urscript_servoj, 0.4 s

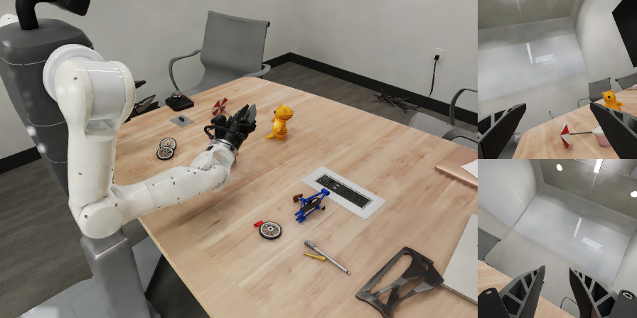R joints -105 -92 97 -103 -25 -34 9, 468 -162 229, 88 28 38, 7 -88 48, 29. L joints 120 -20 -56 -113 2 -42 57, 341 236 198, 91 -29 29, -20 -93 -30, 79. Camera -241 -856 752, 56 59 -58, 72 -69 0
servoj([-1.8394, -1.6100, 1.6891, -1.7992, -0.4282, -0.5992, 0.1553]) # right
rq_move(162) # right
servoj([2.0920, -0.3570, -0.9853, -1.9738, 0.0292, -0.7316, 0.9921]) # left
rq_move(0) # left

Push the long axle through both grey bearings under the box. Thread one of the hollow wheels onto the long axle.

servoj([-1.9346, -1.6150, 1.7642, -1.9627, -0.2732, -0.3517, 0.2404]) # right
rq_move(170) # right
servoj([2.0993, -0.2462, -0.9715, -1.9921, -0.0250, -0.7141, 0.9065]) # left
